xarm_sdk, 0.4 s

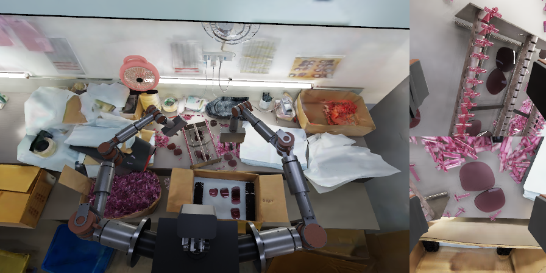R 541 -172 269, -20 -1 -98, 5 -100 0, 72. L 654 147 258, 34 -30 -89, 49 -75 44, 71. Camera -94 -12 1430, 52 0 -86, 4 -100 2
right.set_servo_cartesian([541.4, -171.8, 269.4, 179.9, 11.6, 2.6])
right.set_gripper_position(848)
left.set_servo_cartesian([654.1, 146.9, 258.0, 153.8, -6.4, 36.2])
left.set_gripper_position(844)

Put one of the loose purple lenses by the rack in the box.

right.set_servo_cartesian([541.4, -171.8, 269.5, 179.9, 11.6, 2.6])
left.set_servo_cartesian([631.2, 144.6, 266.3, 159.9, 1.2, 53.4])
left.set_gripper_position(850)
